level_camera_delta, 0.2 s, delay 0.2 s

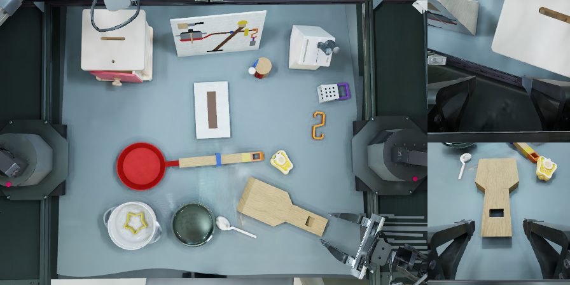R 300 801 -179, -77 55 31, 39 2 92, 61. L -181 704 381, 12 99 -7, -95 9 -30, 61. Camera 848, 1 100 5, 100 -1 0

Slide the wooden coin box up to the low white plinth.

R522512484505501505500 L456523517493517506500
